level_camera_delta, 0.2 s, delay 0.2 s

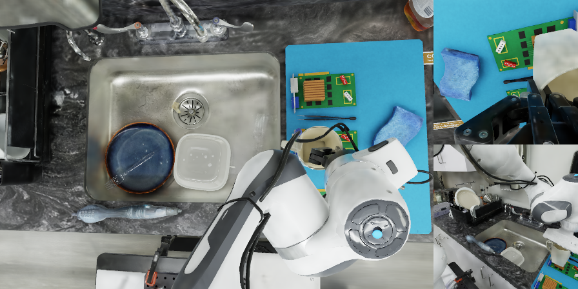R 160 726 38, 11 95 30, -97 3 25, 7. Camera 865, -13 99 8, 99 13 0

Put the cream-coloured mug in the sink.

R444486536504502503493
